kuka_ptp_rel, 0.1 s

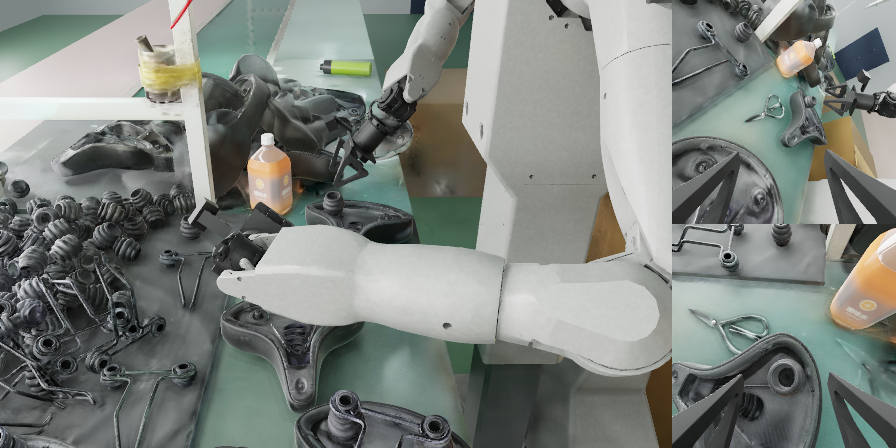R joints -22 -72 72 132 -84 -8 -55, 380 -220 140, 64 7 -76, 10 -99 -1, 75. L joints 9 44 -22 -95 50 54 54, 505 167 197, 4 -92 -39, -58 -34 74, 76. Camera 376 971 682, 0 -87 -49, -100 0 0

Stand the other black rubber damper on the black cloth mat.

R: PTP_REL {A1 0.20, A2 -0.16, A3 0.07, A4 0.17, A5 0.24, A6 0.31, A7 -0.05}
R: GRIP(76.6)
L: PTP_REL {A1 0.12, A2 0.60, A3 -0.75, A4 -0.25, A5 1.17, A6 -0.41, A7 -1.20}
L: GRIP(77.4)
